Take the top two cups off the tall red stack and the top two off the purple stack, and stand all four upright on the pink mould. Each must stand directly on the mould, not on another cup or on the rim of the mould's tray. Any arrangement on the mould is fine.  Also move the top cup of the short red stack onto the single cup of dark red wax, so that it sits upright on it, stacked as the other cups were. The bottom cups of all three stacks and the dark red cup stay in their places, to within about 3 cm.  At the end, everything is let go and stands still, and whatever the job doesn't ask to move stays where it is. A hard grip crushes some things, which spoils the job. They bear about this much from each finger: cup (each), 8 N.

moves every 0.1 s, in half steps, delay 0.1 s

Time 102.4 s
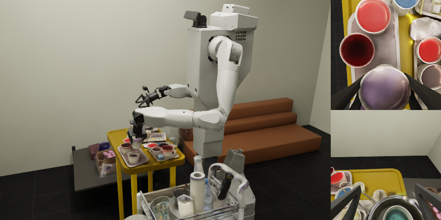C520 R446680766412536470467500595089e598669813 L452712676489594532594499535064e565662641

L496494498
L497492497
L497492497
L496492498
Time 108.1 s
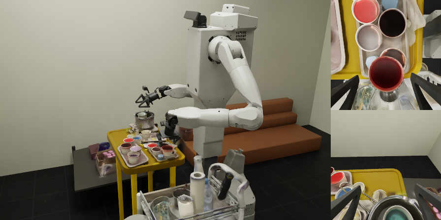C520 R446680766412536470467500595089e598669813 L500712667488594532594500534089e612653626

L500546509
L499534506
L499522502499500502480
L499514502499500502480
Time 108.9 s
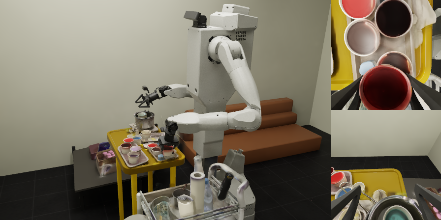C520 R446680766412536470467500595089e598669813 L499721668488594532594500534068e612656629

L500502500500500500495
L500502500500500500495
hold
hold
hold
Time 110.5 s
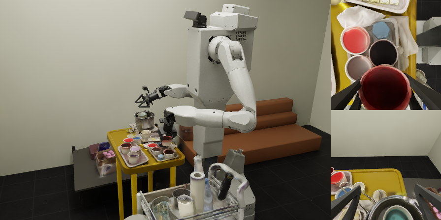C520 R446680766412536470467500595089e598669813 L498714688489594532594499534064e606661634

L480500539
L484506526e490524537
L491508511e498520534
L493506506
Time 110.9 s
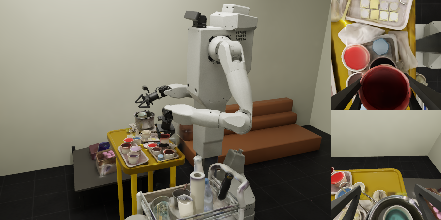C520 R446680766412536470467500595089e598669813 L494714695488594531594501534064e602665640

L505506509
L503500503
hold
L499496497
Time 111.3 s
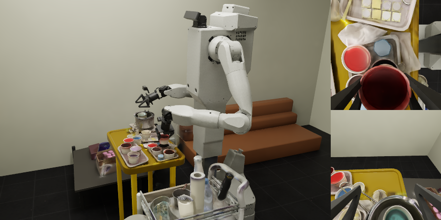C520 R446680766412536470467500595089e598669813 L494715696488594532594501534064e603666642

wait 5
L501512503
L501524503
L502526505
L505526504
L504516506e505512524
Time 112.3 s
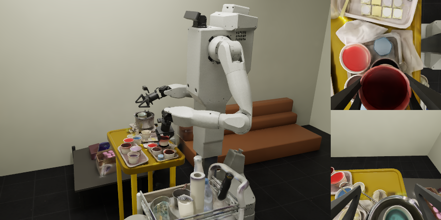C520 R446680766412536470467500595089e598669813 L494718695488594532594501534064e603667643

L501510507e505512524
L501506507501500498526
L502504505499500497526
L500502500498500499515
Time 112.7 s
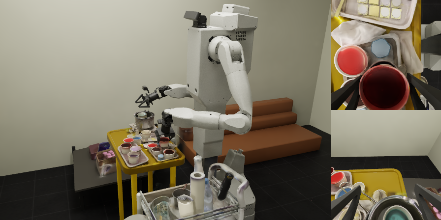C520 R446680766412536470467500595089e598669813 L495720697488594533594500534081e604668646

Le502504510
L502504501e504504511
hold
hold
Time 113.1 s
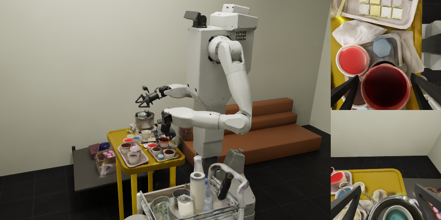C520 R446680766412536470467500595089e598669813 L494720697488594532594500534089e604668647

hold
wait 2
L500482500
L498464499
L496438498
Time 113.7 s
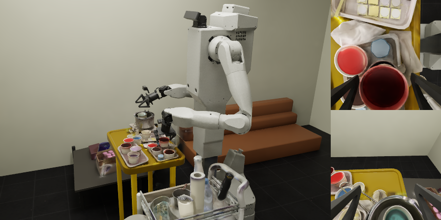C520 R446680766412536470467500595089e598669813 L495719698489594532594499534089e604668646

L495424496
L497406477e493486473
L501396463e496478461
L516416444
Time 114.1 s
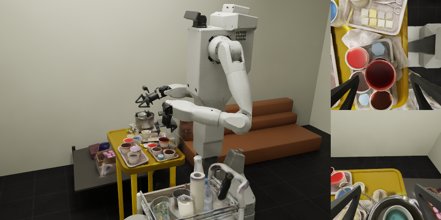C520 R446680766412536470467500595089e598669813 L496703697490594533594498534089e603666642

L532438429
L533462427
L537486442
L533498466
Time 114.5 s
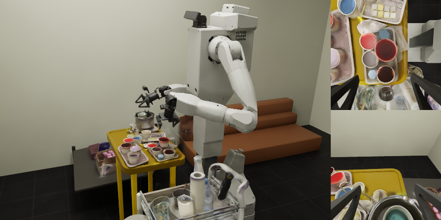C520 R446680766412536470467500595089e598669813 L500690682487594531594502535089e607660633

L521498479e522472470
L509496489e509480475
L504498491
L500498496
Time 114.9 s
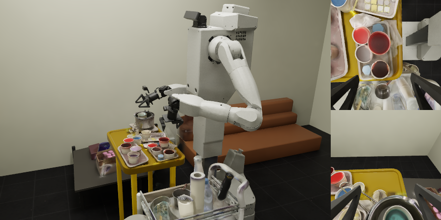C520 R446680766412536470467500595089e598669813 L504691680490594533594499534089e612656629

hold
hold
hold
hold
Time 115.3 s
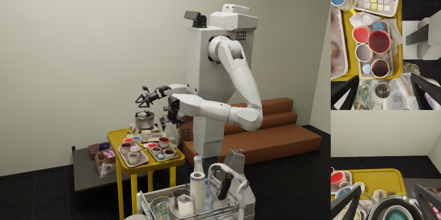C520 R446680766412536470467500595089e598669813 L505691679490594532594499533089e612655628

hold
hold
hold
hold
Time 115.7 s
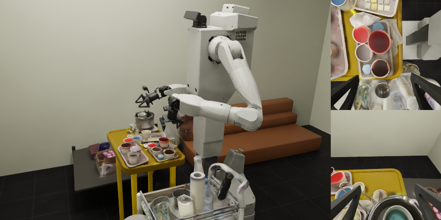C520 R446680766412536470467500595089e598669813 L505691679490594532594499534089e612655628

hold
hold
hold
hold
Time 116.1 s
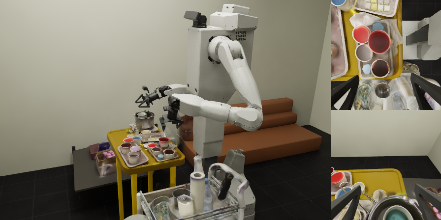C520 R446680766412536470467500595089e598669813 L505691679490594532594499534089e612655628

done
